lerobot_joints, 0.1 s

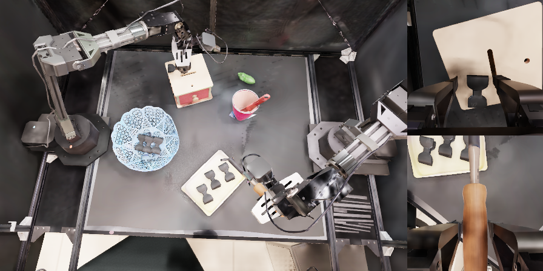R joints 41 4 3 -9 87 91, -213 -174 203, 15 5 -99, 65 -76 6, 29. L joints 36 19 -5 1 73 27, 271 101 128, 1 -2 -100, -100 -9 -1, 50. Camera -298 9 964, 33 1 -94, 4 -100 0
{"right_j1.pos": 40.9, "right_j2.pos": 4.1, "right_j3.pos": 3.0, "right_j4.pos": -9.2, "right_j5.pos": 87.0, "right_j6.pos": 91.1, "right_grip.pos": 55, "left_j1.pos": 35.9, "left_j2.pos": 19.4, "left_j3.pos": -5.5, "left_j4.pos": 1.1, "left_j5.pos": 72.8, "left_j6.pos": 27.0, "left_grip.pos": 95}

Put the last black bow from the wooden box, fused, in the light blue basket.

{"right_j1.pos": 40.9, "right_j2.pos": 4.1, "right_j3.pos": 3.0, "right_j4.pos": -9.2, "right_j5.pos": 87.0, "right_j6.pos": 91.1, "right_grip.pos": 0, "left_j1.pos": 35.9, "left_j2.pos": 20.2, "left_j3.pos": -5.3, "left_j4.pos": 1.2, "left_j5.pos": 73.2, "left_j6.pos": 27.0, "left_grip.pos": 96}
